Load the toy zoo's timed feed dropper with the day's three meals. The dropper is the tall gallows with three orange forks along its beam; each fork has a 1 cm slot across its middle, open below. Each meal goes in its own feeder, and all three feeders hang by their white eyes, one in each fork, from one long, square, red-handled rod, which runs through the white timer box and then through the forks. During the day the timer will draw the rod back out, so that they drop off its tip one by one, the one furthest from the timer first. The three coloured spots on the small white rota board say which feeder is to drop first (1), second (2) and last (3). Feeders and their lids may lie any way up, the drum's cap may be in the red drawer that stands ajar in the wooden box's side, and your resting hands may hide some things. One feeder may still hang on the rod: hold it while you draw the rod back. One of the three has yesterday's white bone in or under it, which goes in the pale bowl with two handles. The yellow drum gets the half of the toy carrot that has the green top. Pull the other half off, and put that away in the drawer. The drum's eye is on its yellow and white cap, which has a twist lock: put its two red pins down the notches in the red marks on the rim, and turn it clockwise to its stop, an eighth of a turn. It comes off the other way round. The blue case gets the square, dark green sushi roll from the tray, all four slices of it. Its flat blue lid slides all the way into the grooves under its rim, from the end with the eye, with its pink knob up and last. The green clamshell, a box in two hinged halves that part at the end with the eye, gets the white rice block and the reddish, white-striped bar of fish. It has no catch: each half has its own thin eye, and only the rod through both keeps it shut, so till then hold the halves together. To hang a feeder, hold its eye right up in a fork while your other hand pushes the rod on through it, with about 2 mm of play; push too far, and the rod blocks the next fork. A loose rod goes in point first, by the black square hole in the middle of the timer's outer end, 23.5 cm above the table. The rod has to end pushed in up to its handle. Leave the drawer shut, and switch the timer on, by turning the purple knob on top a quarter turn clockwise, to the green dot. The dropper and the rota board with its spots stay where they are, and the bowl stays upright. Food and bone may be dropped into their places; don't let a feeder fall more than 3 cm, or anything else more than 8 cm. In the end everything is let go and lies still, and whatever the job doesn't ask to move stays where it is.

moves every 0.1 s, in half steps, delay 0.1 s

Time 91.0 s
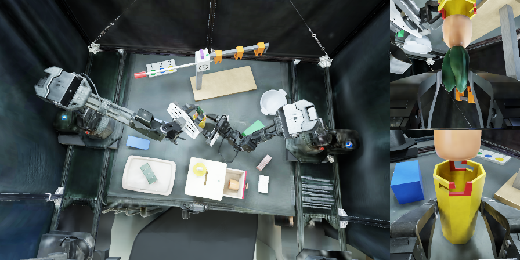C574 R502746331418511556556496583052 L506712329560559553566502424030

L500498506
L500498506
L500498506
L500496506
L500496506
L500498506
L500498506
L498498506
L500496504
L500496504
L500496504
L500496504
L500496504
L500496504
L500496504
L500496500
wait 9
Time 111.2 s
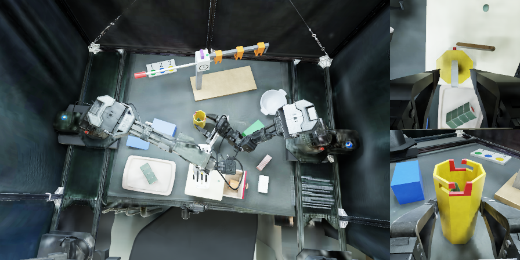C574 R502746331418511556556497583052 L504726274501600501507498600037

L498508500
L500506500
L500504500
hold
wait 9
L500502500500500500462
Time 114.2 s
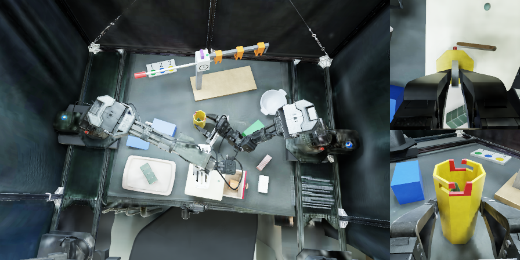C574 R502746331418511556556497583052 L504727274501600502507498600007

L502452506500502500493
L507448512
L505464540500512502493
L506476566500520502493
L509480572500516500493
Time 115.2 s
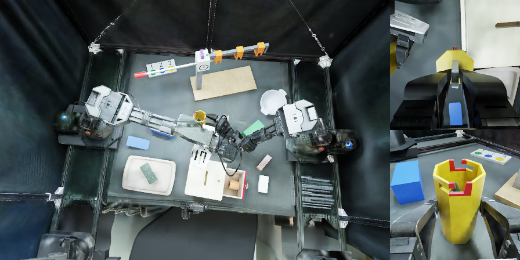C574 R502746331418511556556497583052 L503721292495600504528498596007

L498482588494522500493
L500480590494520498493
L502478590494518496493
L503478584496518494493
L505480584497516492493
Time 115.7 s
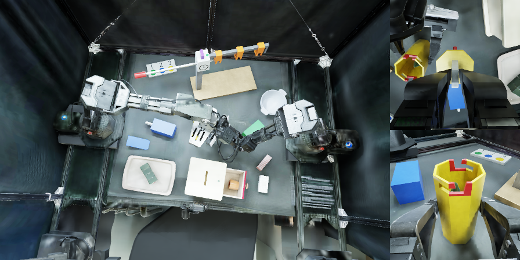C574 R502746331418511556556497583052 L503719310494600501545501589007

L507482580497516490493
L505484572499512492493
L506488564499510492493
L505494552501508492493
L505496544501506492493
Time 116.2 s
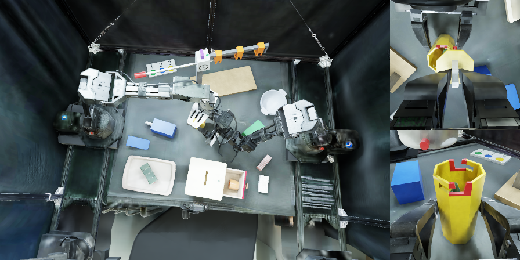C574 R502746331418511556556497583052 L504718325499600501555500584007

L502494536500504494493
L501500522
L501506514
L500508506
L500508506
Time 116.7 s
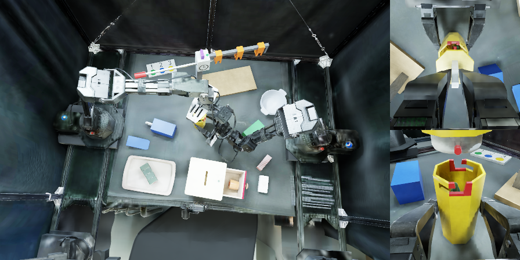C574 R502746331418511556556497583052 L505720329501600502557498582007

L500510506
L500510506
L498506506
L498500506
L500498506
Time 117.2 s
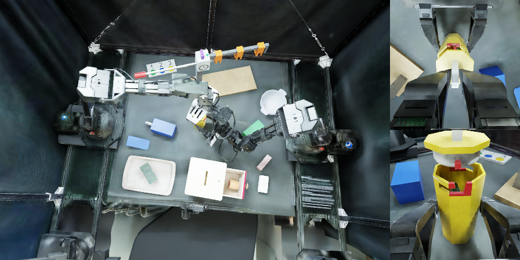C574 R502746331418511556556497583052 L505722329502600501557498582007

L500496506
L500496506
L500496506
L500496506
L500496504
L500496504
L500496502
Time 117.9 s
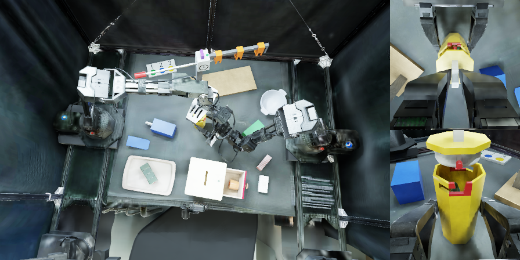C574 R502746331418511556556497583052 L504723330501600501557498582007

L500496502
L500496502
hold
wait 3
L502508498
L502514496
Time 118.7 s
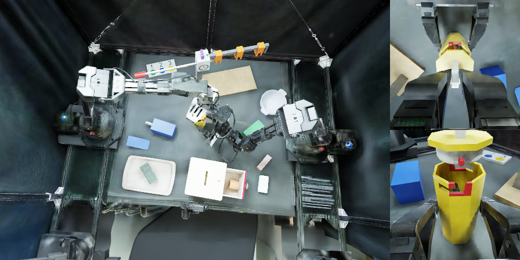C574 R502746331418511556556497583052 L505722330502600501557498582007

L502520498
L500524498
L500524498
L498528498
L498526498
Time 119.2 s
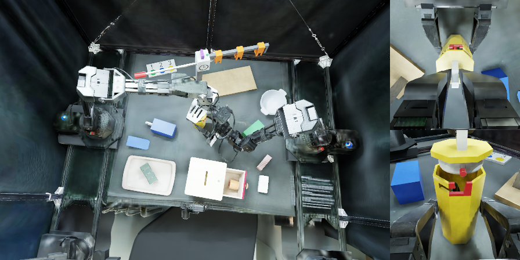C574 R502746331418511556556497583052 L505724330503600501556497582007

L500526498
L500528498
L498528498
L496526498
L500522498
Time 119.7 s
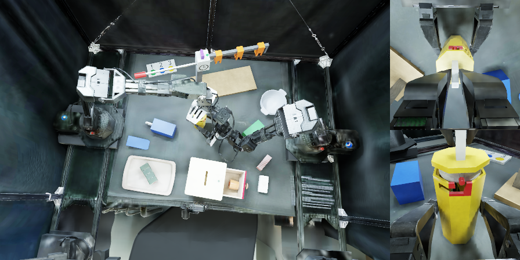C574 R502746332418511556556497583052 L505726330504600501556497583007

L500520498
L500516498
L500516498
L500516498
L500516498
L500516498
L500512498
L500508498
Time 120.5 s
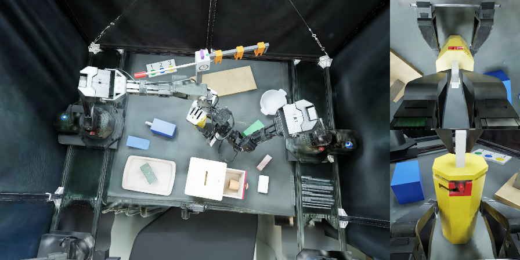C574 R502746331418511556556496583052 L505728330503600501556498583007

L500504498
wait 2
L500502500500518500493
L500502500500534500493
L500502500500542500493
L500500500500544500493
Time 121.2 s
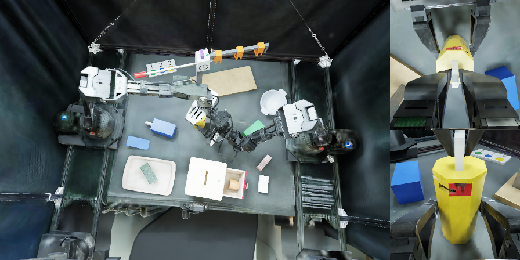C574 R502746332418511556556497583052 L505729330502600501566498575007

L500502500500544500493
L500502498500544500493
L500502498500546500493
L500502498500546500493
L500502498500546500493
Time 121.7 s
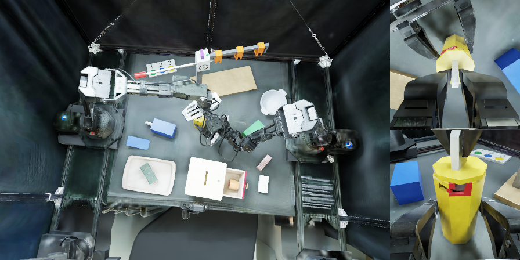C574 R502746332418511556556497583052 L505729330502600500588498547007

L498502496500546500493
L500500498500546500493
L500502498500546500493
L500502496500528500493
L500502496500512500493
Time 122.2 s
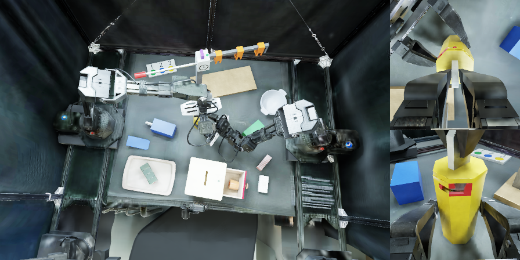C574 R502746332418511556556497583052 L505729330502600499599498516007

L500500496500506500493
hold
hold
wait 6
L502500498500504500533
L502500498500504500533
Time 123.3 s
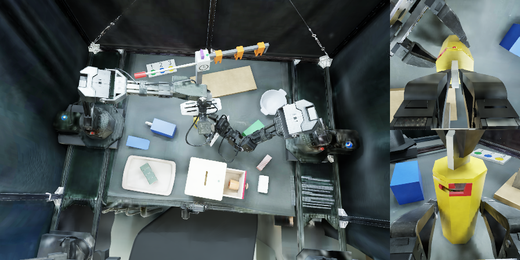C574 R502746332418511556556496583052 L505729330502600499599498513011

L500500498500502500524
R502502504 L500500496498502500506
R502502504
L498498496
hold
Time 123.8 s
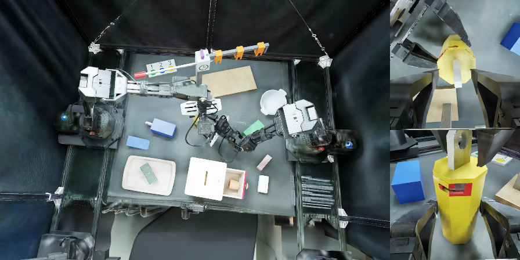C574 R501746331417511555555495583052 L505729330502600500599498512039

L500478498
L500458498
L500442498
L502434496
R502480500 L487434511498488494500
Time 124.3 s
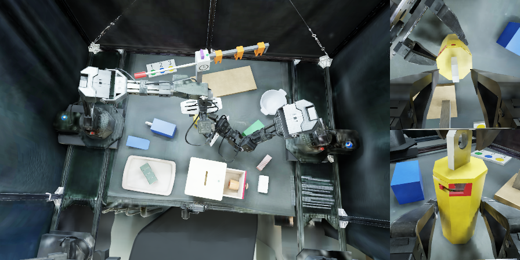C574 R502746332418511556556496583052 L505725330500600499599500511039

R500462500 L467436524497474492500
R504450506 L450440537495462490500
R509446513504498498490 L437450546493456490500
R527464538508494495490 L437458542493458490500
R540480560510492493490 L440460536494460492500
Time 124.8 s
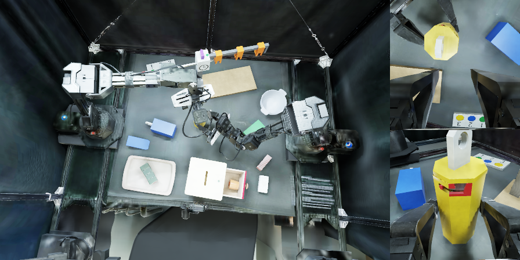C574 R502740332417512555555495584052 L496715336504600498594497533039

R540492564510494493490 L454470525496470494500
R542490561506492496490 L455470523496472494500
R546486559504490498490 L453472523496472494500
R548484559506488500490 L453472523496470494500
R541484572504492502490 L453472523496470494500
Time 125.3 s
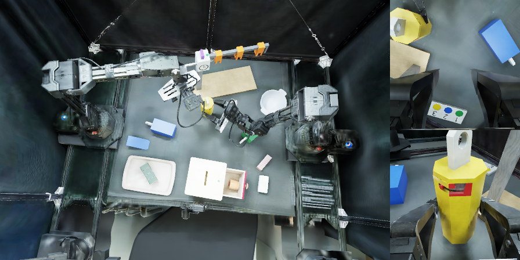C574 R511738345414513550549489587052 L486709342509600497584495554039

R533484576500496504490 L453472523496470494500
R527484578498498506490 L453474523496470494500
R521492581498502506490 L451474523496468494500
R517500583496506504490 L451476523496466494500
R509502576496506504490 L455478521496470494500
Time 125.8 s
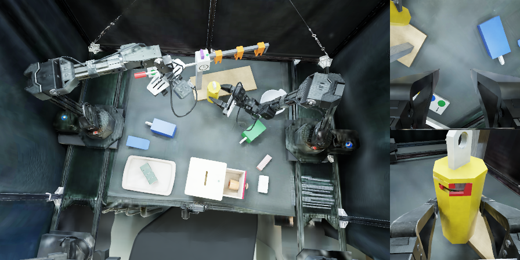C574 R517736362413510548548492587052 L476704347514599497569493572039

R507512576496508502490 L451478523494468494500
R507518580494510500490 L448476525494464494500
R506518562496508500490 L457482521496470496500
R507506550498506500490 L455484521496468494500
R507494542498506500490 L449484521494464494500
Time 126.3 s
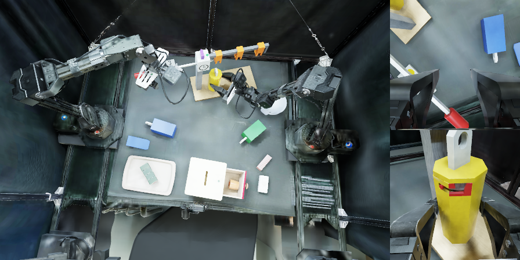C574 R519738377416511553553496585052 L466699352519598498549492587039

R504476530 L444482528494456494500
R503454520 L442484528494454494500
R499454510 L443488524494456492500
R499468508 L446490526494456492500
R498482506 L447494523494456492500
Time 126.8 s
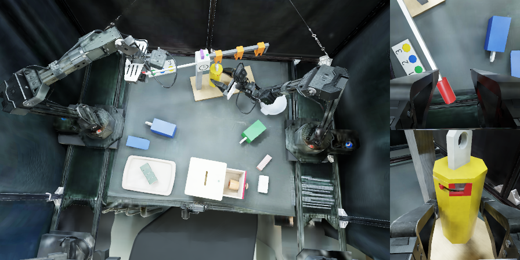C574 R520735380417513554554496584052 L454695358525597502519493598039

R498486506 L451498523494456494500
R498484506 L471502514496470496500
R498484506 L475508514496474496500
R498484506 L475510514496472496500
R498484506 L473510516496470496500
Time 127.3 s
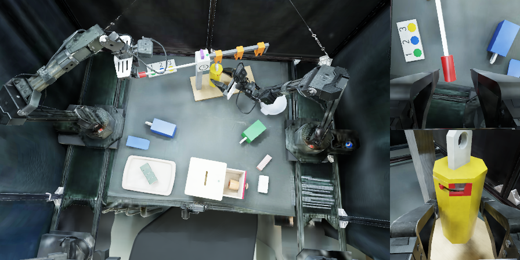C574 R520735380417513554554496584052 L446694362528596506493495600039

R498484506 L487516511496480498500
R498488506 L498520506498492498500
R500492506 L502522504498496500500
R502498504 L504522504
R500496504 L504522504
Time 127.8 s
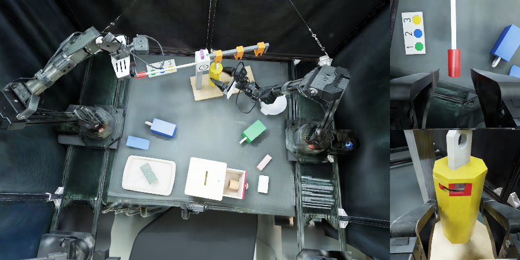C574 R520733381417512554554496584052 L443697364529595509482496598039

R500498504 L504522504498496500500
R502498504 L502518502
R502498504 L502512502
L502508502
L500506500
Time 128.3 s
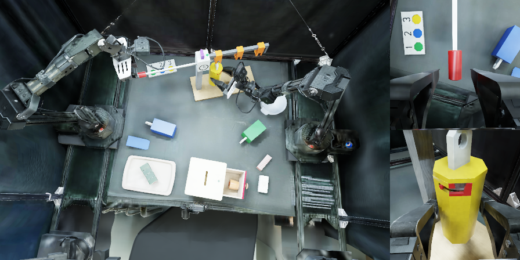C574 R520733381417511554554496584052 L444699364529595509481496598039

L500506500
L500506500
L500504502
L500506502
L500504502
L500504502
L500504502
L500504502
L500504502
L502504500
L502504500
hold
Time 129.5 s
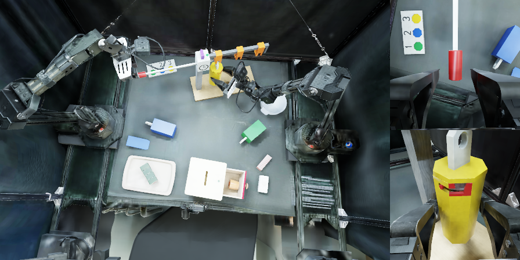C574 R520733381417511555555496584052 L444700364529595509481497598039

hold
R500492500 L504512500
R498482498 L506522502
R498476500 L508528501
R500476498 L510530499
R500486498 L506520500
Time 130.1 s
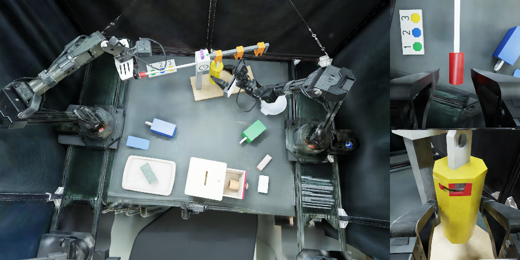C574 R520729382417511555555496584052 L444703365529595509480497598039

R500488498 L506516498
R500490498 L508516497
R500488498 L508520497
R500494498 L508512497
R500494498 L504506496
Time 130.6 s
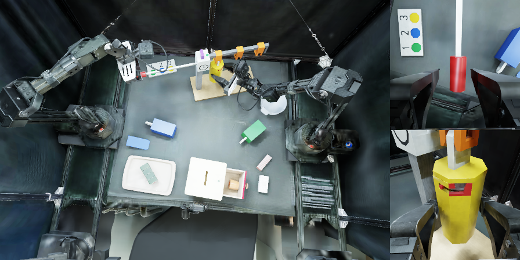C574 R520726382417511555555496584052 L445707366529595509479497598039

R498492498 L504502496
R498488498 L502504496
R498490498 L502504496
R498496498 L504502496
R498496498 L504502496
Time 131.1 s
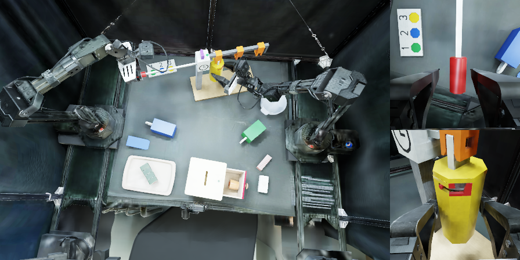C574 R520724381417511555555496584052 L445707366529595509479497598039

L504502496
L502502496
L502502496
L502502496
L502502496
L502502496
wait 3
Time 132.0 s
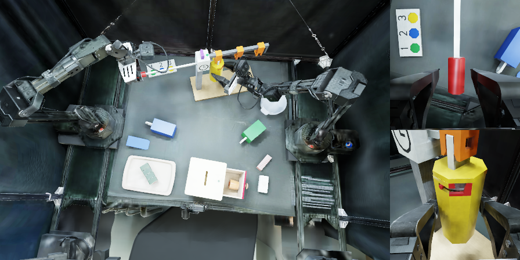C574 R520724381417512555555496584052 L446707365529595509480497598039

hold
hold
L500500500500500500460
L500500500500500500460
L500500500500500500475
L500500500500500500483
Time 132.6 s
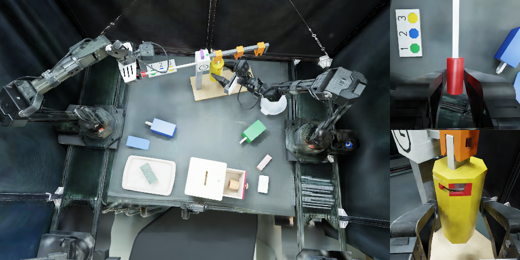C574 R520724381417512555555496584052 L446707365529595509480497598018

L500500500500500500483
L500500500500500500483
L500494502498500502490
L500488500498500506490
L508484501
L512484505500500504490
L518486507
L520488507
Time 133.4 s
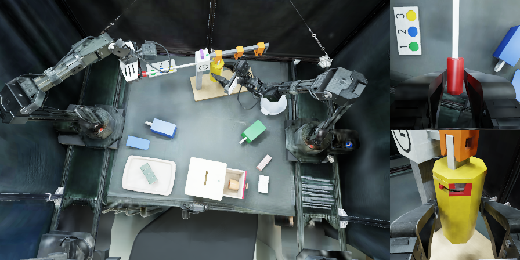C574 R520724381417512555555496584052 L447707365525597507480498598018

L520490507
L520490507
L520492507
L522490507
L520490507
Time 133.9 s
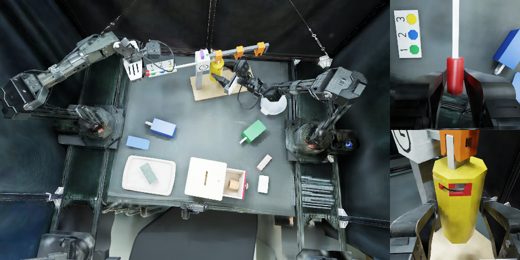C574 R520724381417512555555496584052 L450707366524597507480498598018

L514490505
L512490503
L510490503
L510490503
L508490503
L508490503
L508492501
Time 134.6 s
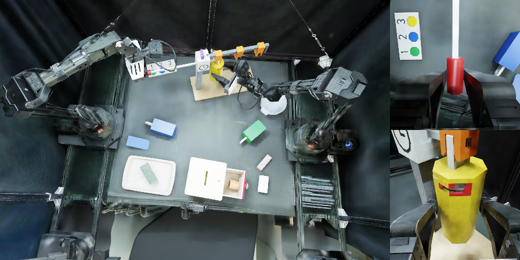C574 R520724381417512555555496584052 L451706366524597507480498598018

L506492502
L506492504
L504492504
L504490502
L504490502
L504490502
L504492502
L504492502
L502492502
L502492502
L502494502
L502494502
L502494502
hold
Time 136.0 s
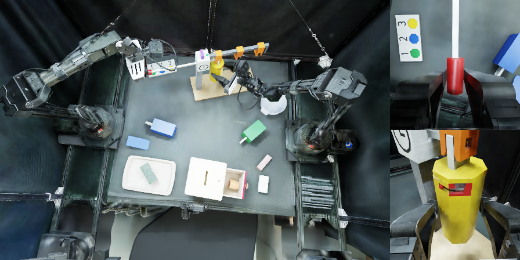C574 R520724381417512555555496584052 L452706366525597507480498598018

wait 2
L510498503
L522498507
L518500505
L518502505
L518502505
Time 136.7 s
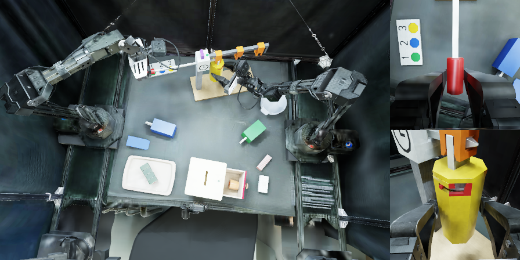C574 R520724381417512555555496584052 L455705367526596507480498598018

L518500505
L510500503
L510500503
L512502503
L516502505
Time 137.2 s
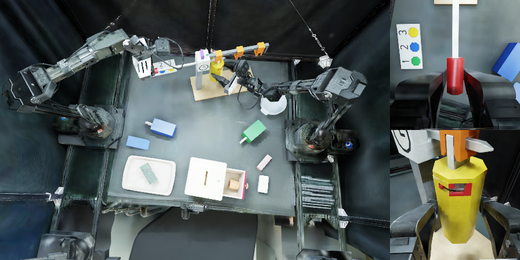C574 R520724381417512555555496584052 L458705368526596507480498598018

L514500505
L508500503
hold
hold
hold
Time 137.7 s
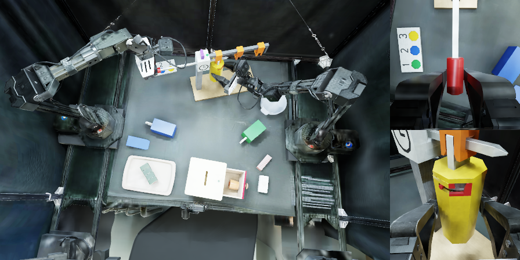C574 R520724381417512555555496584052 L461705368526596507480498598018

hold
R500500500500500498514 L498500500500500500540
R500500500500500498514 L498500500500500500540
R500500500500500498511 L498502500500500500540
R504526498498500494500 L498502500500500500520
R506534496495500492500 L498500500500500500506
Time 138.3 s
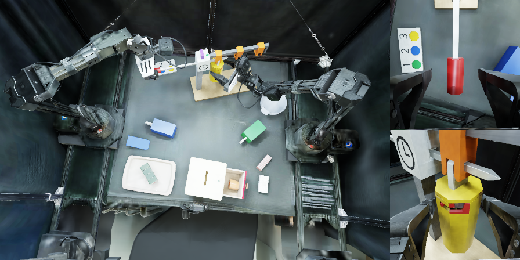C574 R519719382417507555555496583064 L461705368526596508480498598061

R506536496495500490500
R506538496495500490500
R506540496495498490500
R523538484495498490500 L492484499
R538540473495500490500 L490464497
R552542467493500490500 L486450497
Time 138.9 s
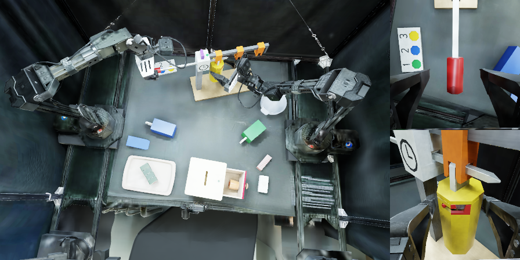C574 R520718381417506555555496584064 L460704368525596507481498598064

R558544464493500488500 L484444497
R560546462493500488500 L489446487502502498500
R560546464493500488500 L493448478502504496500
R541542453496494494500 L505466452501512492500
R520538441496488498500 L515484429501520490500
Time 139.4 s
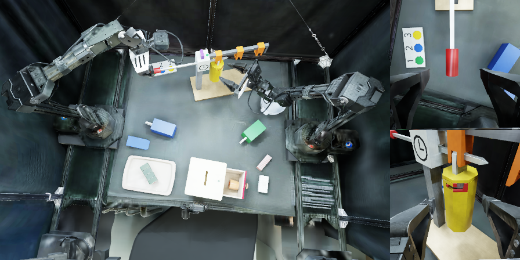C574 R529717374416505554554496584064 L458694366527596508482497598064

R508538441496486498500 L517498429499522492500
R495536426496480500500 L514522433498520496500
R489536417498476504500 L512540439498518500500
R487540415498476504500 L510544443498516500500
R489546415498474502500 L507554447498516504500
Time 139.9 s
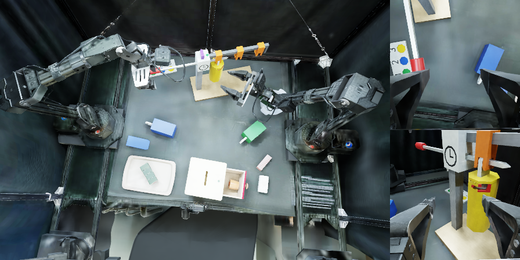C574 R528714362410493544544498590064 L463695352533594504496497600064

R491548414498474502500 L505566450498516506500
R491548414498476502500 L505572450498516506500
R490548412498476502500 L503580454499516508500
R492546412500474502500 L499584458499516508500
R495546414500474500500 L495588460499514510500
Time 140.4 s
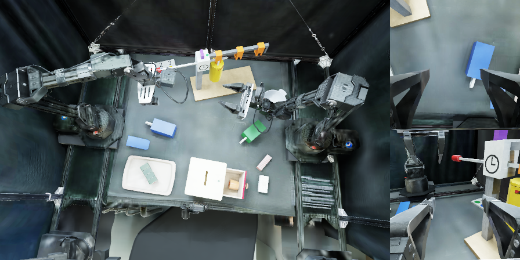C574 R523712345406479526527499596064 L465708342531595499508498600064

R497544422500476500500 L493586460499514510500
R497542426502478498500 L491586458501516508500
R498540430502480498500 L489586461501516508500
R489538449499486492500 L487586459501518508500
R478536469499492490500 L487586459500518506500
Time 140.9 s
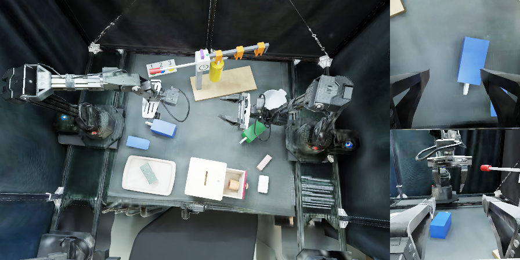C574 R521711331406468511512498599064 L465725333527596496518499598064

R475538484499494486500 L487578459502518504500
R485540489499496486500 L488552473500512504500
R495546492499498484500 L490546477500510502500
R499546492497498484500 L491546479500510502500
R501546490497498484500 L492546476500510502500
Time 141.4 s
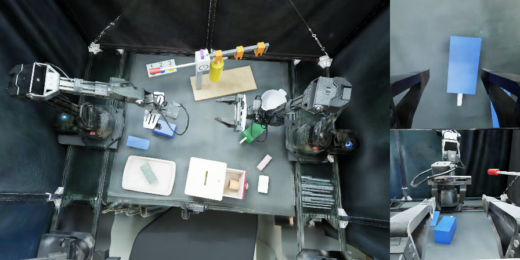C574 R517709329406467508509497600064 L465736327526596495527498596064

R503546490497498486500 L491540479500510502500
R503544490497498486500 L489528487500508502500
R503544492497498486500 L489526491
R503546492497500486500 L492526493
R501546492497500484500 L492528495
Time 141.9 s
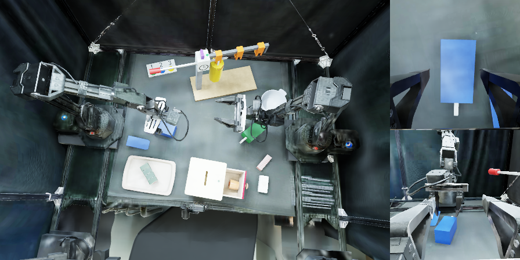C574 R517709329406467508509497600064 L466742324527596494531497595064

R501546492499498484500 L492528495
R504548494499498484500 L492528497
R504544494499498486500 L492526495
R504544498497500486500 L490520497
R504544498497500486500 L488514497
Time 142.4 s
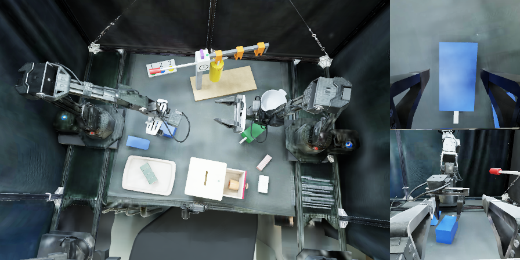C574 R517709328406467507508497600064 L467745323527596494531497595064

R504546498499500486500 L488512497
R504546498499500486500 L486512497
R504546498497500486500 L488510497
R504548498497500484500 L488510497
R504546498499500484500 L488510497
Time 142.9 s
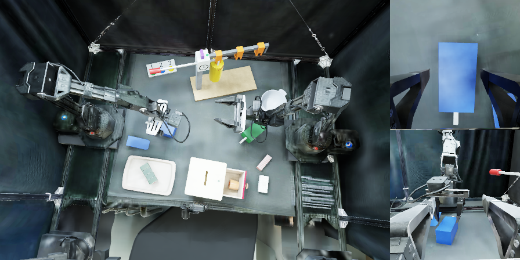C574 R517709328406466507508497600064 L467746323527596494531497595064

R504548498499500484500 L488510497
R504546498497500486500 L488510497
R504546498497500486500 L488508497
R504546498499500486500 L488508499
R504548496497500484500 L488508497
